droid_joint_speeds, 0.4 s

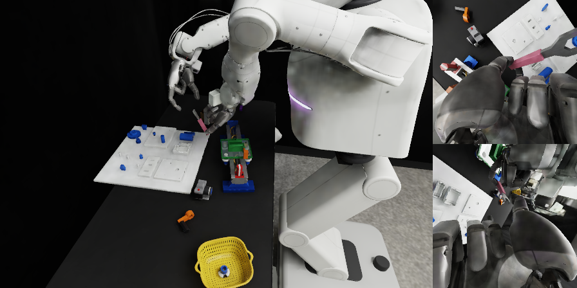R joints 108 -14 -36 48 -47 41 12, 519 -19 252, -58 34 -74, -81 -26 52, 68, tips -57 -57 200, -54 -138 201, -24 -78 97, -5 -82 91, 16 -87 80. L joints 118 -3 -53 98 -127 21 -8, 439 44 163, 64 46 -61, 25 -88 -40, 12, tips -42 84 193, -41 103 193, -25 77 99, -5 79 94, 14 83 85. Camera 247 833 733, 15 -78 -61, -98 -19 0

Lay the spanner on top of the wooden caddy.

[0.00, 0.00, 0.00, 0.00, 0.00, 0.00, 0.00, 0.24, 0.000, 0.000, 0.000, 0.000, 0.000, 0.000, 0.000, 0.000, 0.000, 0.000, 0.000, 0.000, 0.000, 0.000, 0.000, 0.22, -0.10, 0.09, 0.32, 0.09, 0.13, -0.02, 1.00, 0.000, 0.000, 0.000, 0.000, 0.000, 0.000, 0.000, 0.000, 0.000, 0.000, 0.000, 0.000, 0.000, 0.000, 0.000]
